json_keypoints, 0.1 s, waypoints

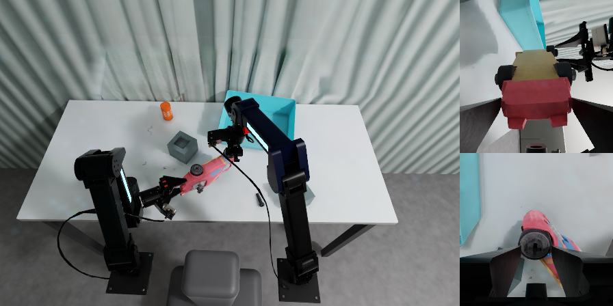R 407 -31 169, 2 22 -98, -100 -7 -3, 38. L 275 135 131, 50 -85 -17, -7 -23 97, 91. Camera -142 -32 1003, 54 0 -84, 4 -100 2
{"right": {"points": [404.9, -57.7, 286.0, 436.1, -29.3, 169.9, 377.8, -33.3, 168.0]}, "left": {"points": [215.5, 237.1, 151.3, 270.9, 122.0, 185.0, 279.0, 147.8, 77.4]}}

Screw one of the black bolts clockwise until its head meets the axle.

{"right": {"points": [406.8, -55.5, 287.0, 434.1, -11.6, 174.8, 387.5, -46.9, 165.2]}, "left": {"points": [216.4, 237.5, 151.1, 272.4, 126.4, 166.7, 278.1, 143.1, 96.3]}}
